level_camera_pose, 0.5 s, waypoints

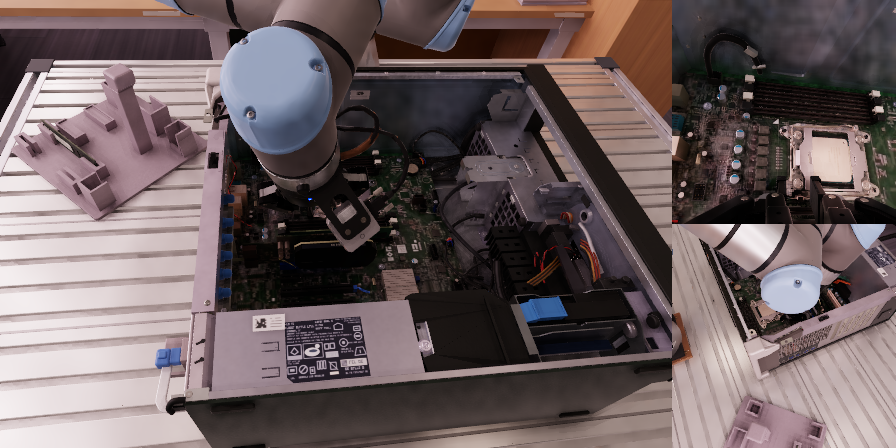R 10 462 391, 13 91 39, 98 -18 10, 24. Camera 483, 5 79 62, 100 -7 0
R502616348513591539598482510024

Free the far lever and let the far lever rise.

R502616348515590540597479510023
